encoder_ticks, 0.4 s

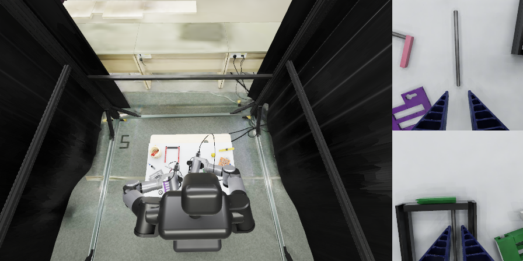R joints -54 -14 76 -67 -35 66 -4, 343 -27 15, 26 -5 -97, -18 -98 0, 16. L joints -29 44 -71 -111 18 72 15, 237 143 40, 26 -2 -97, -8 -100 0, 28. Camera 40 -1 1440, 42 -1 -91, -2 -100 1
1435,1886,2911,1286,1655,2803,1999,16,1714,2547,1238,786,2258,2866,2217,28

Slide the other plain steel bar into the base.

1435,1886,2911,1286,1655,2803,1999,16,1714,2539,1236,811,2256,2849,2221,28
